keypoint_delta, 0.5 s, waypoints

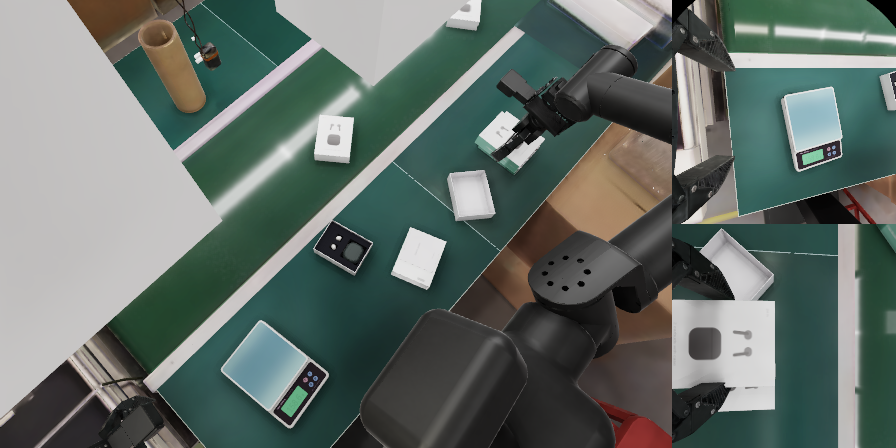R 439 975 577, -14 98 14, 69 0 72, 98. L -317 915 -78, 28 93 25, 65 0 -76, 108. Camera 1075, 0 94 34, 100 0 0

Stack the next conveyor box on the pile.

R532510532504500504497500498 L500500500503500497497500503
